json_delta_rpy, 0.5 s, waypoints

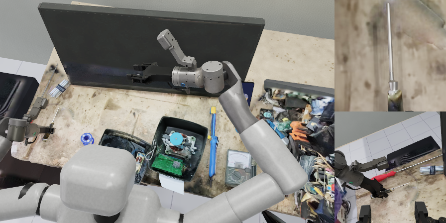R 415 28 477, 9 96 -28, 95 -17 -28, 44. L 341 440 38, 46 -1 -89, -1 -100 1, 18. Camera -110 -185 1237, 47 10 -88, 20 -98 0

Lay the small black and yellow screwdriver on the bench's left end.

{"right": {"position": {"x": -0.2, "y": 0.2, "z": 0.1}, "rotation": {"roll": 0.0, "pitch": 0.0, "yaw": -0.1}, "grip": 0.61}, "left": {"position": {"x": 1.5, "y": -0.1, "z": -21.7}, "rotation": {"roll": 0.0, "pitch": 0.0, "yaw": -0.1}, "grip": 0.00}}
